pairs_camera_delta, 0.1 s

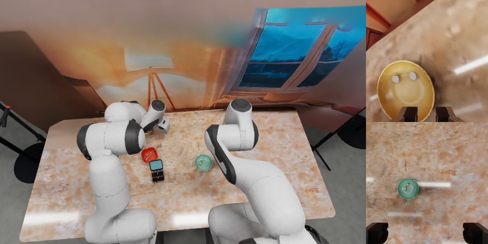R 202 89 1012, 1 52 85, 100 -6 3, 78. L -190 32 1350, -24 41 88, 89 45 4, 18. Camera 1235, -2 -51 -86

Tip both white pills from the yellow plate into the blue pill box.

L: position x=+3 y=+2 z=+5 rotation rx=+0.4 ry=-0.1 rz=+0.2 grip=-1
